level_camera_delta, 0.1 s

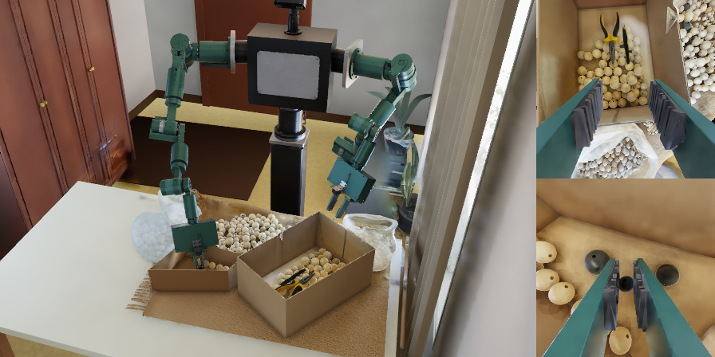R -236 1272 1307, 12 91 -41, -96 1 -28, 12. L 225 1072 1375, -40 88 -25, -55 -1 84, 40. Camera 1335, 0 56 83, 100 0 0

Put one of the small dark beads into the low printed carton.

R500500500500500500488 L500502502501500499501
